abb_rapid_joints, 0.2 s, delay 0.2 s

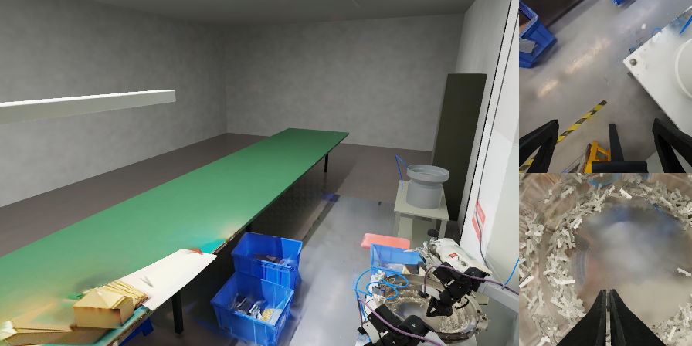R joints 13 91 99 -73 -12 -23, 342 -116 40, 37 30 -88, 62 -78 0, 3. L joints 13 73 91 -79 6 11, 274 273 64, 49 1 -87, -1 -100 -1, 90. Camera -324 991 990, 85 -42 -30, -45 -89 0
T_ROB_R: MoveAbsJ [12.9,90.7,99.4,-73.0,-12.0,-22.8], vmax, fine, tool0;
T_ROB_R: g_MoveTo 2.9;
T_ROB_L: MoveAbsJ [12.5,73.3,90.6,-78.6,5.7,11.4], vmax, fine, tool0;
T_ROB_L: g_MoveTo 89.6;

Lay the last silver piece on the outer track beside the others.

T_ROB_R: MoveAbsJ [12.9,90.7,100.1,-72.0,-12.5,-23.1], vmax, fine, tool0;
T_ROB_R: g_MoveTo 0.0;
